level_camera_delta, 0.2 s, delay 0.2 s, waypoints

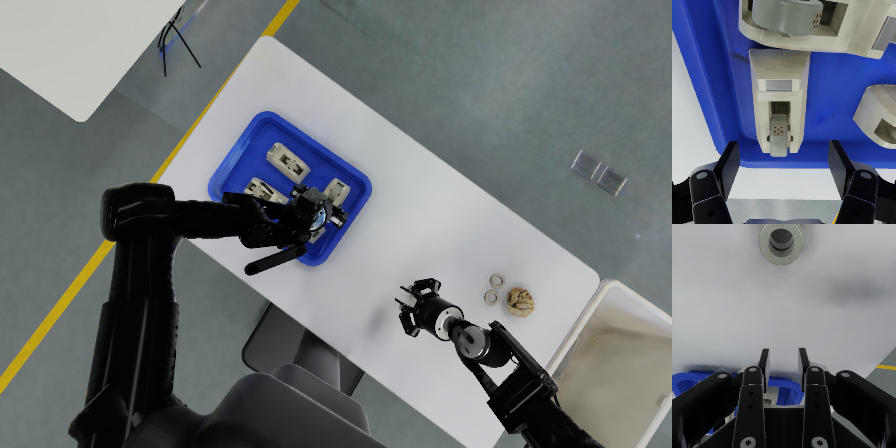R 161 875 -141, -38 91 18, -44 0 -90, 29. L -24 906 92, 19 94 28, -83 0 56, 71. Camera 1003, 0 100 3, 100 0 0

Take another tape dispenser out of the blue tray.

R500500500500500500501 L502501499499501500501
